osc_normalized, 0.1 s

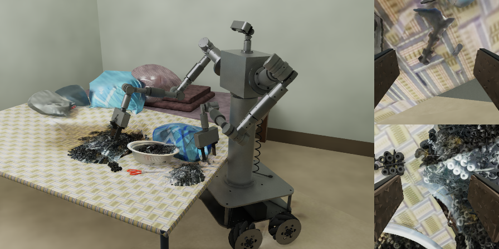R 671 -284 151, 39 9 -92, 22 -98 0, 61. L 157 -19 53, -13 7 -99, -96 -27 11, 69. Camera 890 1615 902, -32 -88 -34, -94 34 0

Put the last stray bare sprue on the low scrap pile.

[0.000, 0.000, 0.000, 0.000, 0.000, 0.000, -0.55, 0.000, 0.000, 0.000, 0.000, 0.000, 0.000, -0.80]
